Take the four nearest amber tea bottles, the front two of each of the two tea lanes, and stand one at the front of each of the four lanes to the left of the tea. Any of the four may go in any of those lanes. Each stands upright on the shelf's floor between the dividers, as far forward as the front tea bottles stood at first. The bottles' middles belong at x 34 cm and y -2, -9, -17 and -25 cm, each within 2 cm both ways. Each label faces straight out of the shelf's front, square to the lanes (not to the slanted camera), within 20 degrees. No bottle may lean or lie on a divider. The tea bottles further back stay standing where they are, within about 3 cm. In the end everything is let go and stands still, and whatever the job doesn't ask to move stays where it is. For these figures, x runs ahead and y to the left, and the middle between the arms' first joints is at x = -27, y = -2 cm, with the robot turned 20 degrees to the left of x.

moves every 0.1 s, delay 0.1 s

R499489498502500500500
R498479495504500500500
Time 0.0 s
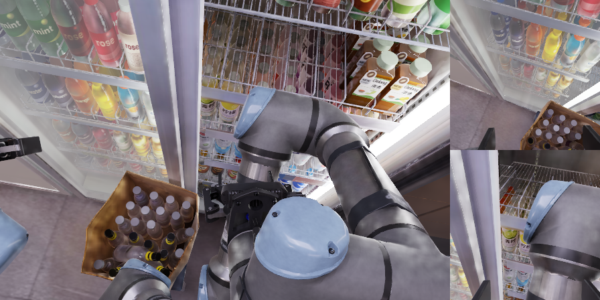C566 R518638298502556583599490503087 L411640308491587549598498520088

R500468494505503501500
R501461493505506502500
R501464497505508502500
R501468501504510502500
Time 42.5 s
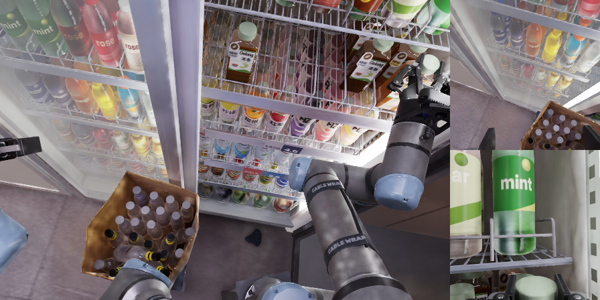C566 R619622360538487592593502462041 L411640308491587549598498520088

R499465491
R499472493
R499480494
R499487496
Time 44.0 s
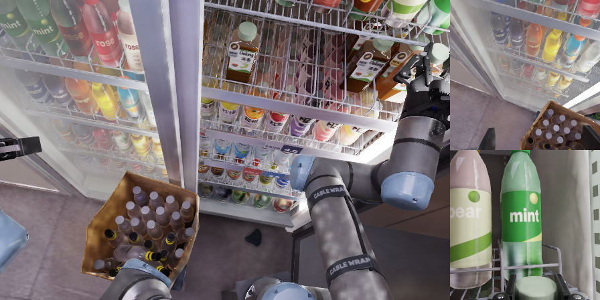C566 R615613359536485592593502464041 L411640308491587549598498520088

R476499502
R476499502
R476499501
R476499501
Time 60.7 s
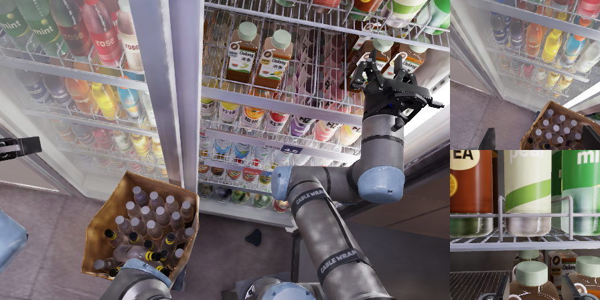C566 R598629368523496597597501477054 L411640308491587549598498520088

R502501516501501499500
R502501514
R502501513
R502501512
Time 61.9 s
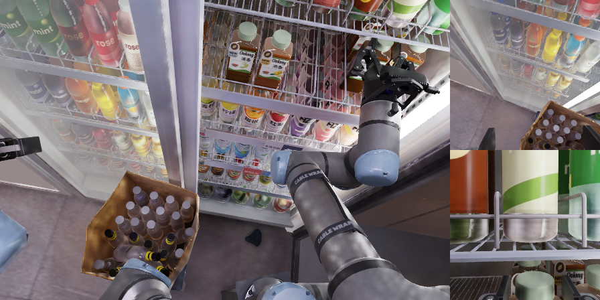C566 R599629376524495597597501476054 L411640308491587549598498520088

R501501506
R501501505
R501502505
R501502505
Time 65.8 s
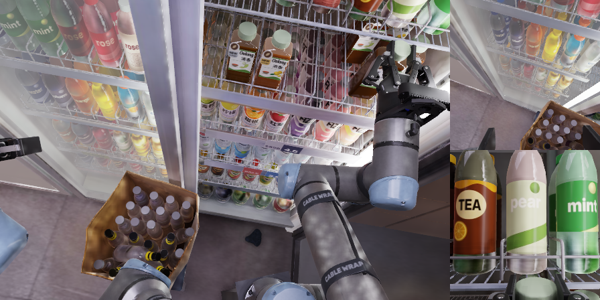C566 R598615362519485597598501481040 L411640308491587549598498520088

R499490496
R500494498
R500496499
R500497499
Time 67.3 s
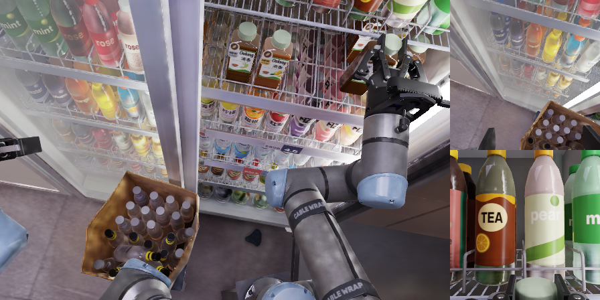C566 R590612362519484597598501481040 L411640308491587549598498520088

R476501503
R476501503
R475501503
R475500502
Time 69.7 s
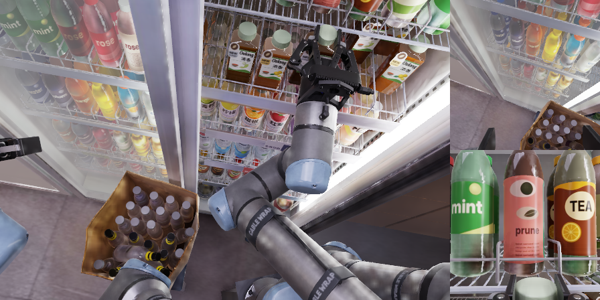C566 R560616369519484597598501481040 L411640308491587549598498520088

R500517504
R500517503
R500515503
R500514503498500500490
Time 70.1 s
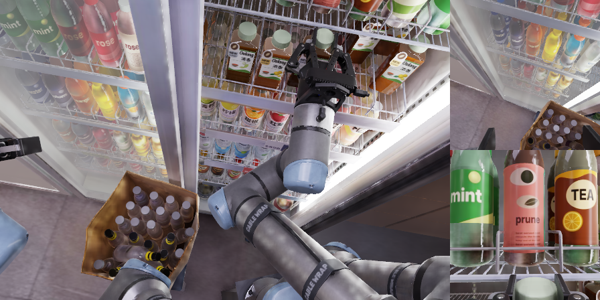C566 R560620370519485597598501481040 L411640308491587549598498520088

R501513504497500500490
R501512505496500500490
R501511505496500500490
R500510505496500501490
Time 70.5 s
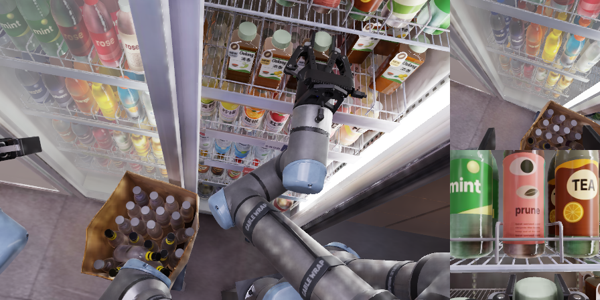C566 R560623371519486597598501481040 L411640308491587549598498520088

R500509505496500501490
R500509505497500501490
R500508504
R501507503498500500490
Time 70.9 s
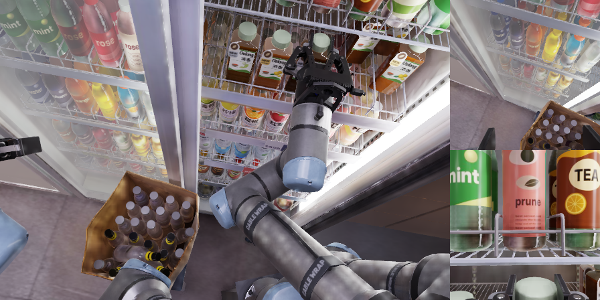C566 R560625372519489598598501481040 L411640308491587549598498520088

R500507503
R500506503497500500490
R500506503
R500506503
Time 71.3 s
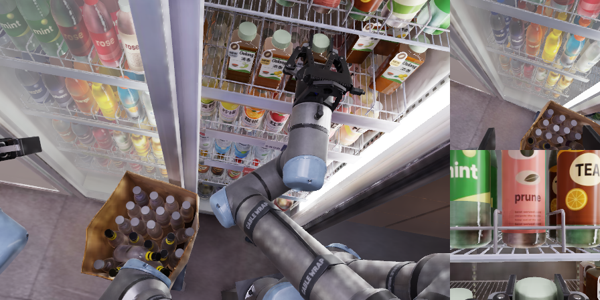C566 R560626372519491598598501481040 L411640308491587549598498520088

R500505502
R501504502498500500490
R500504502
R500505502
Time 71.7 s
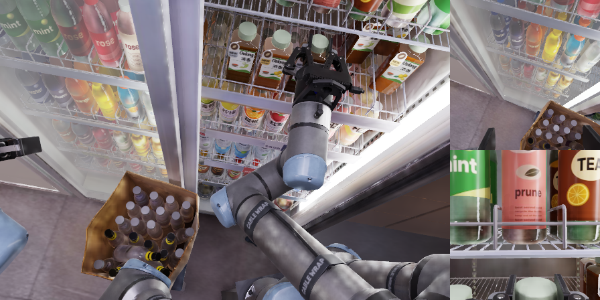C566 R560627373519492598598501481040 L411640308491587549598498520088

R500504502
R500504501
R500505501
R500505501
R500504501
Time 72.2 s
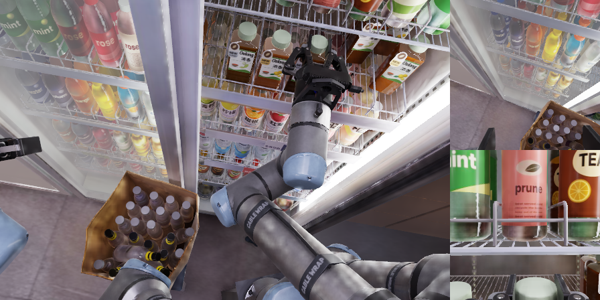C566 R560628373519493598598500481040 L411640308491587549598498520088

R500503501
R500502501
R500502500
hold
R500501500499500500514
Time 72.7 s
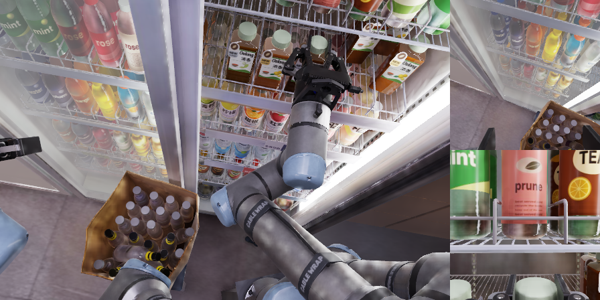C566 R561628374519493598598500481040 L411640308491587549598498520088

R500501500499500500514
R499500494500500500514
R498500488500500500514
R497499482501500500514
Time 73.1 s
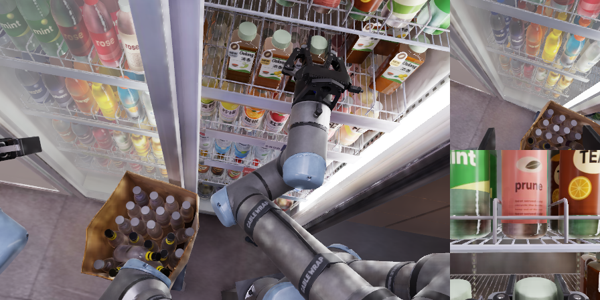C566 R560628373519494598598500481047 L411640308491587549598498520088

R497499478
R497499477
R497499476502500500500
R500499477
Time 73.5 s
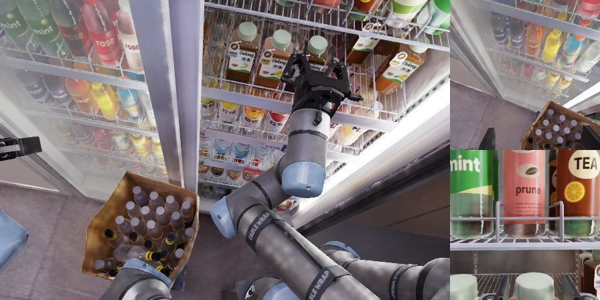C566 R560628369519493598598501481054 L411640308491587549598498520088

R504499478502501499500
R511500482501502499500
R516500486
R520501490500503500500
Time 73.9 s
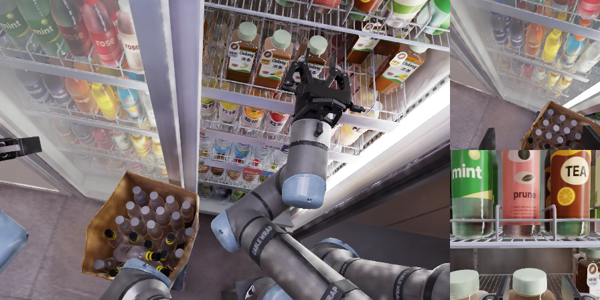C566 R560628364520492598598501480054 L411640308491587549598498520088

R523501493500503500500
R524501494499503500500
R525501495499503500500
R525501495499503500500
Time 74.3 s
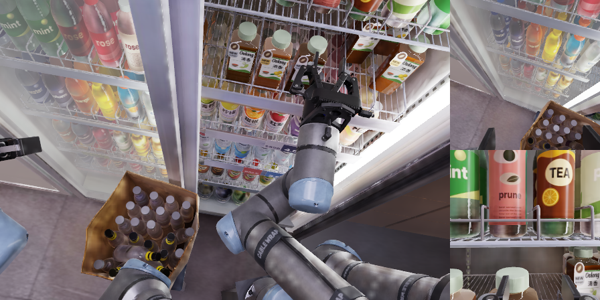C566 R565628362522491597597501478054 L411640308491587549598498520088

R524501496499503500500
R524501496500503500500
R524501496500503500500
R525501496500503500500
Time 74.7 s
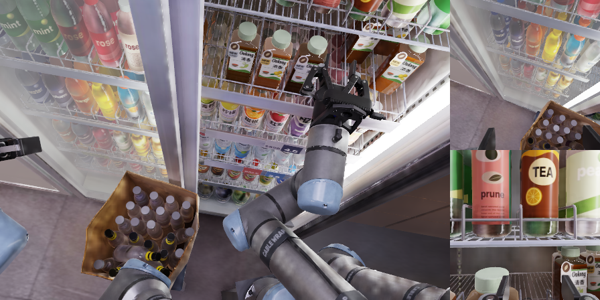C566 R571628361525492597597501475054 L411640308491587549598498520088

R525501496499504500500
R525502497499504500500
R525502497499504500500
R525501497499503500500
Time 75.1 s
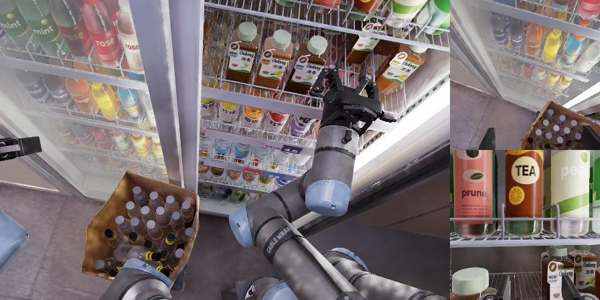C566 R577628360528492596596500472054 L411640308491587549598498520088

R524501497499503500500
R524501498
R524501498499503500500
R525501499
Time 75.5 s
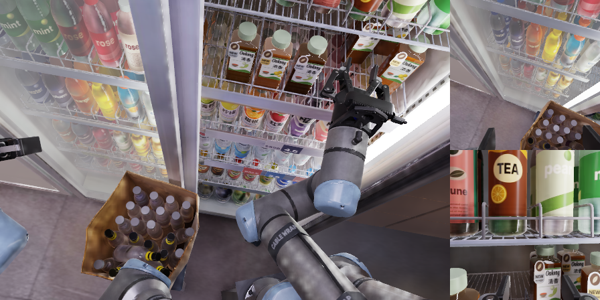C566 R583628359530493595595500470054 L411640308491587549598498520088

R525501499499502501500
R525502500498502501500
R525502500498502501500
R525502500498502501500
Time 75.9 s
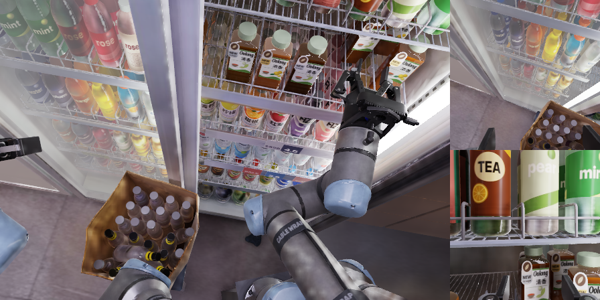C566 R589628359532494595595501468054 L411640308491587549598498520088

R524502500498502500500
R524502500498502500500
R524502500498502500500
R524502501498502501500
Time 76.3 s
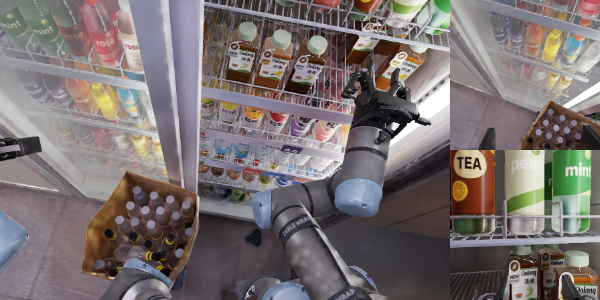C566 R595628359533495594594501467054 L411640308491587549598498520088

R524502501498502501500
R523502501498502501500
R521502501
R520502501498501501500
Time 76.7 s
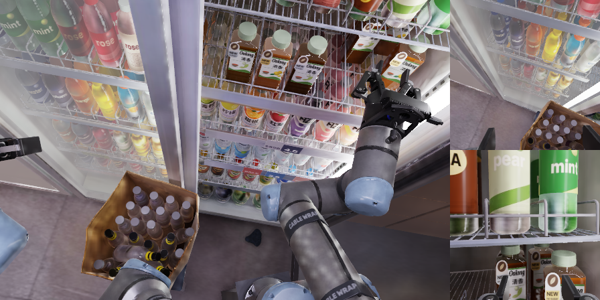C566 R601629359535497594594501465054 L411640308491587549598498520088

R518502501
R516501501498501501500
R515501501
R512501501
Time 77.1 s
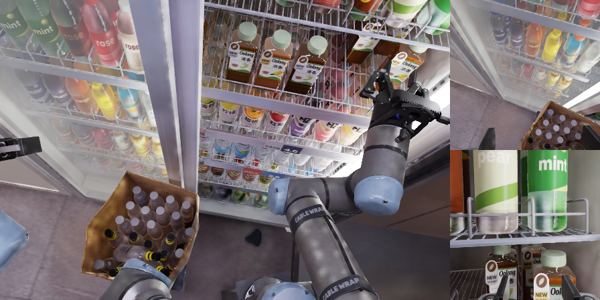C566 R605629359536498593593501464054 L411640308491587549598498520088

R510501501498501500500
R509502501
R509502501
R509502501
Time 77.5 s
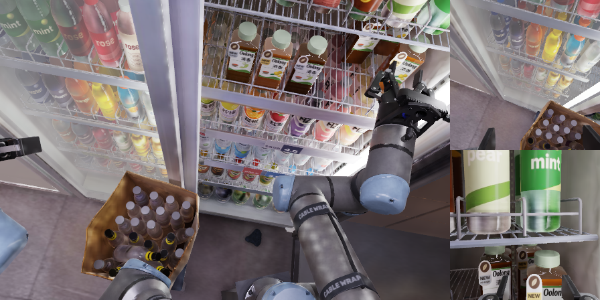C566 R608629359536499593593501464054 L411640308491587549598498520088

R508502501
R507501501
R507501501
R506501501499500500500
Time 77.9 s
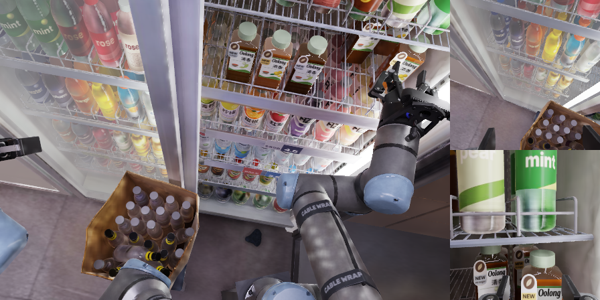C566 R610629359537500593593501463054 L411640308491587549598498520088

R505501501
R505502501
R504502501
R504502501499501500500
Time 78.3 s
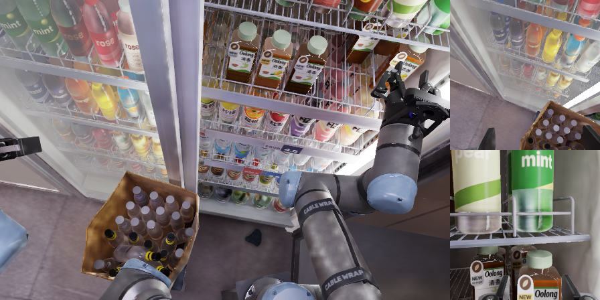C566 R612629359537500593593501463054 L411640308491587549598498520088

R504502501
R504501501
R505501501
R505501501
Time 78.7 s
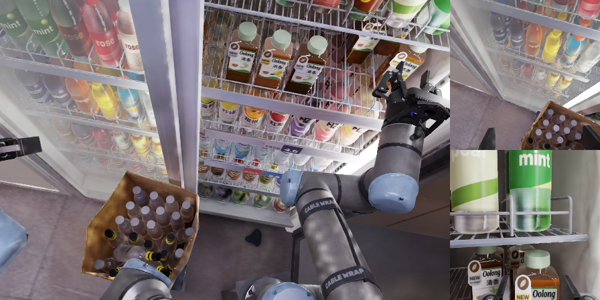C566 R612629359537500593593500463054 L411640308491587549598498520088

R505501501
R504502501499500501500
R504502501
R502502501
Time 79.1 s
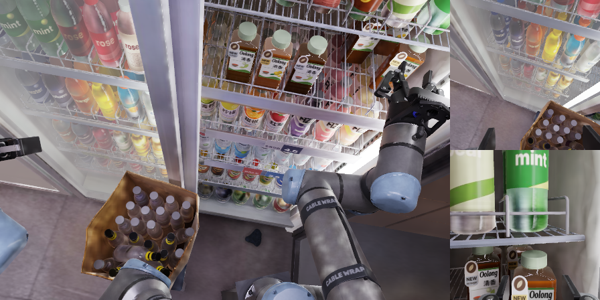C566 R614629359537501593593501463054 L411640308491587549598498520088

R502501500
hold
hold
hold
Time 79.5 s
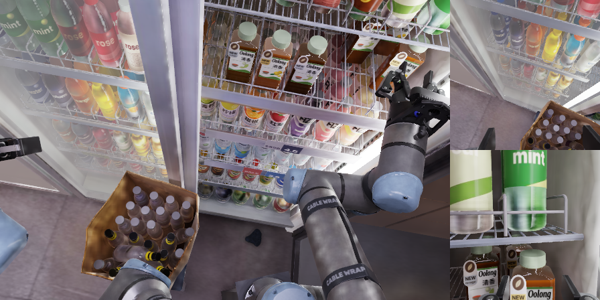C566 R614629359537501593593501463054 L411640308491587549598498520088

hold
R501500506500502499500
R503500512501504499500
R505500517502506498500
R506501521503507498500
R506501523503508498500
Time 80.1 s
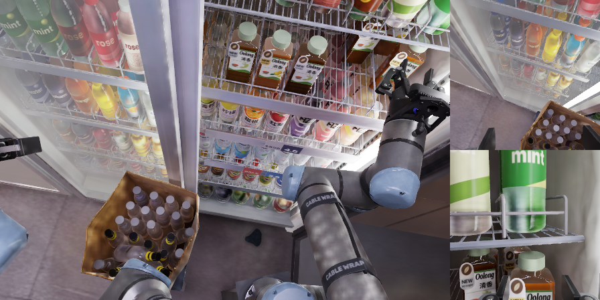C566 R615629361540501592592501460054 L411640308491587549598498520088

R506502523503508498500
R506502523503507498500
R506502522502507498500
R506502521502506499500
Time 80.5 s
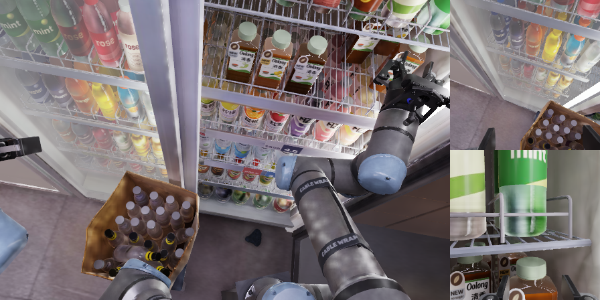C566 R617629367546497589589500454054 L411640308491587549598498520088

R506501519502505499500
R506501517501504499500
R506501515
R506501514
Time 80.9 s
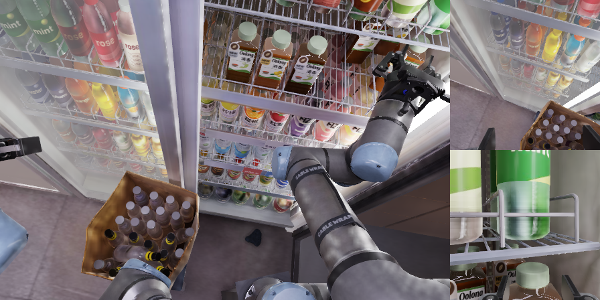C566 R618629371550496587587500450054 L411640308491587549598498520088

R506501513
R506501511
R505501511
R505501510
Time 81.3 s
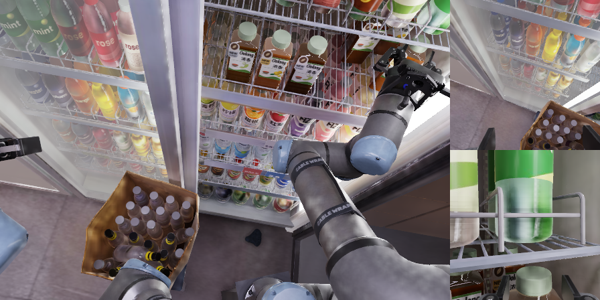C566 R620629374550495586586500449054 L411640308491587549598498520088

R504501509
R504501508
R503501507
R503501507
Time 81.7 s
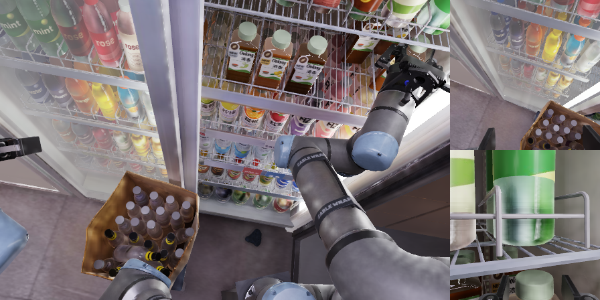C566 R621629376551495586586500449054 L411640308491587549598498520088

R503502506
R502502506
R502502505
R502502505
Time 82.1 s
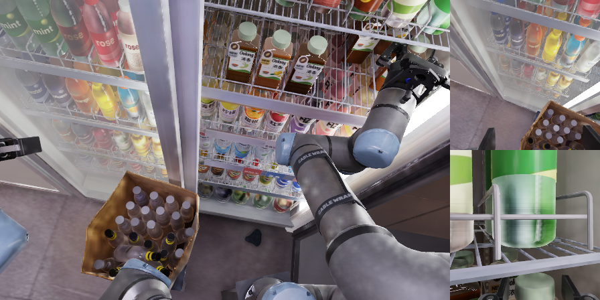C566 R622629377551495586586500449054 L411640308491587549598498520088

R502502505
R502501505
R502501505
R502501504
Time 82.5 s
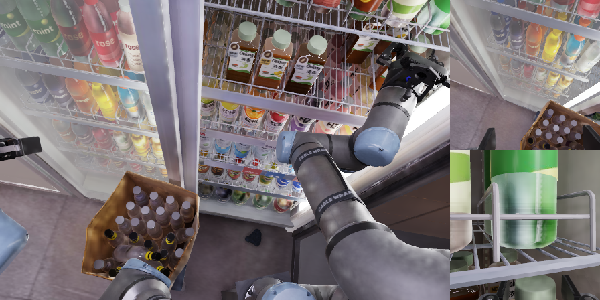C566 R622629378551495586586500449054 L411640308491587549598498520088

R502502504
R502502504
R502502504
R501502504500500500460
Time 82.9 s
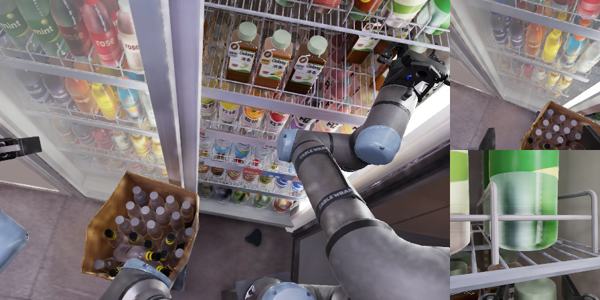C566 R623628379551495586586500449054 L411640308491587549598498520088

R501502504500500500460
R501502503500500500460
R500501502
R500501501500500500460
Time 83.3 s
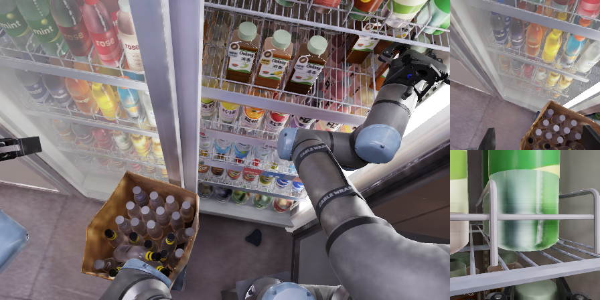C566 R623629380551495586586500449042 L411640308491587549598498520088

R500501501500500500460
R500501501500500500460
R500501501500500500460
hold
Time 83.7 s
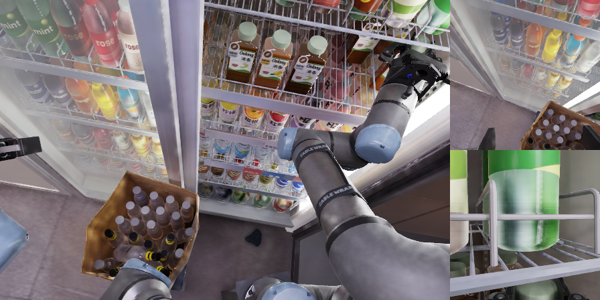C566 R623629380551495586586500449041 L411640308491587549598498520088

hold
R499498498
R499495496
R498495490500495500490
R496494485500491500490
R495494480501487500490
R495495477501488500490
R495495475502491500490
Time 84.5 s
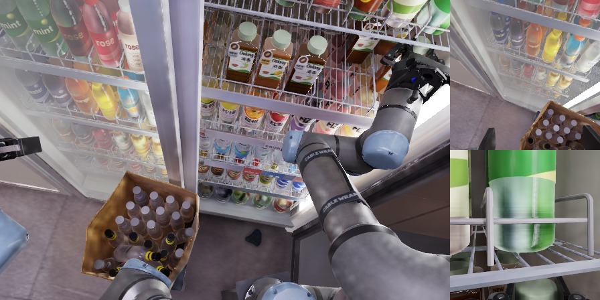C566 R622628377545495589589500455041 L411640308491587549598498520088

R495495474502494500490
R495495474503496500490
R495495474503497499490
R495495474503497499490
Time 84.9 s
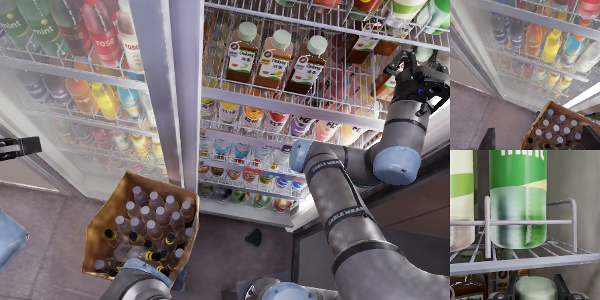C566 R621627372540494592592501460041 L411640308491587549598498520088

R496493475504498499490
R496491475504499499490
R496488476505500499490
R496486477506500499490
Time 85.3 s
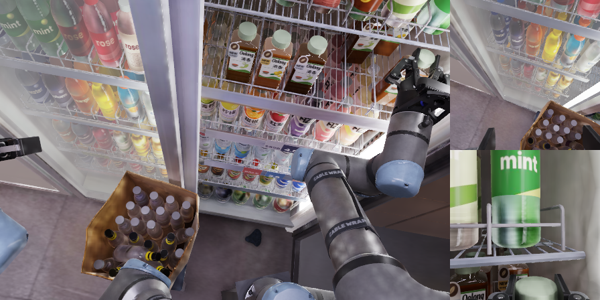C566 R620626366538491592593501462041 L411640308491587549598498520088

R497483480506500499490
R497481482506500499490
R497475485505500499490
R498471488503500499490
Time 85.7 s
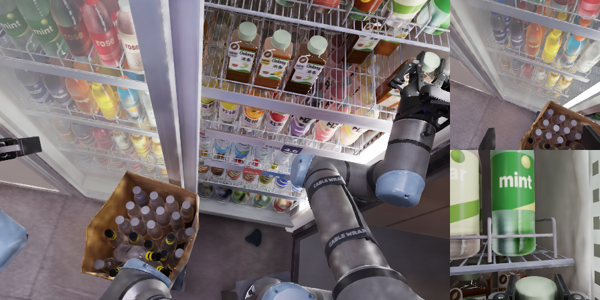C566 R619623362538487592593502462041 L411640308491587549598498520088

R498469488
R498467488
R498474490
R498481492
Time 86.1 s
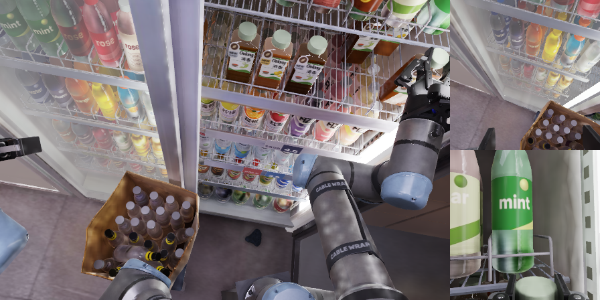C566 R619616359538485591593502462041 L411640308491587549598498520088

R499488495
R499493496
R499495498
R499496498
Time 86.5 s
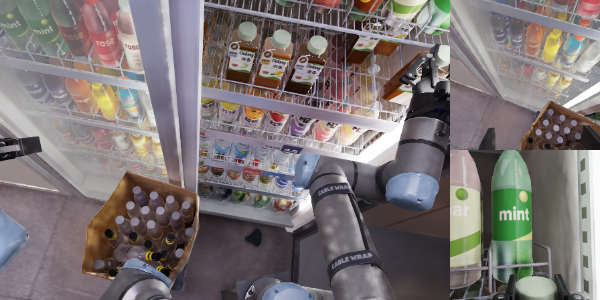C566 R619613358538485591593502462041 L411640308491587549598498520088

R499497498
R499497498
R493497499
R488497500
R482498501
R479499501
R477499502
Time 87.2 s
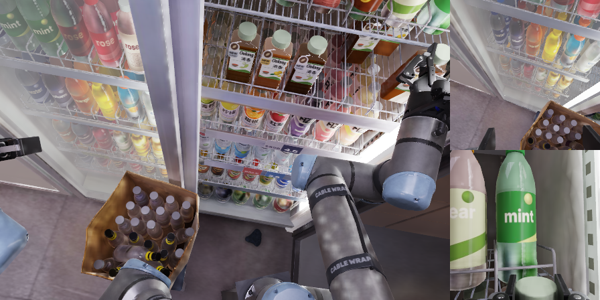C566 R616613358538485591593502462041 L411640308491587549598498520088

R476499502
R475499502500499500490
R475499501
R475499501
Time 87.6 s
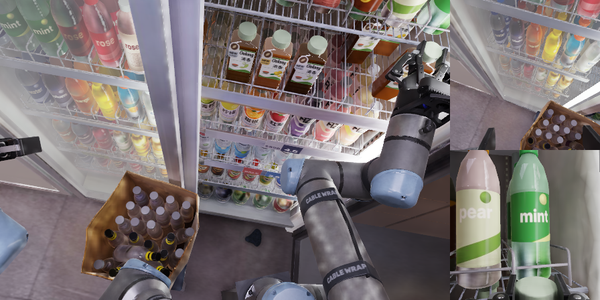C566 R611613359537485591593502462041 L411640308491587549598498520088

R475499501
R476499502
R476499502
R476499502
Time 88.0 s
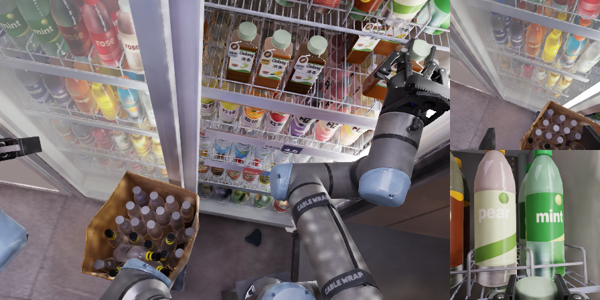C566 R605613360537485592593502463041 L411640308491587549598498520088

R475499502
R475499501
R476499501
R476499501
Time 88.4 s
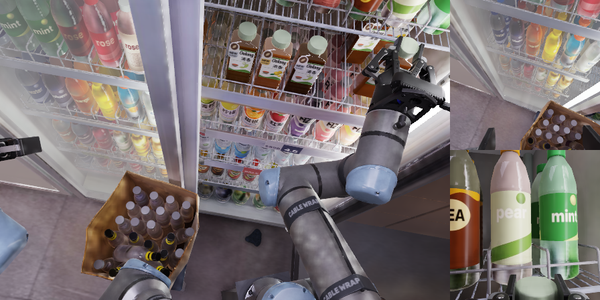C566 R599613361537485592593502463041 L411640308491587549598498520088

R476499502
R476499502
R476499502
R476499502
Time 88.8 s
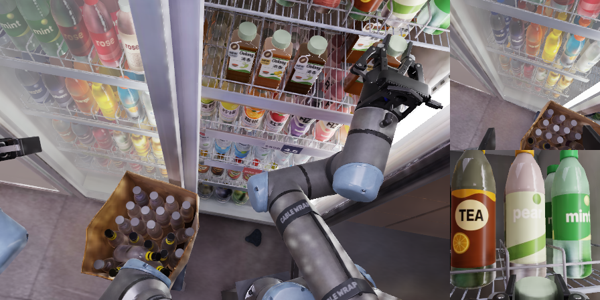C566 R593613362537485592593502463041 L411640308491587549598498520088

R476499502
R476499502
R476499502
R476500502
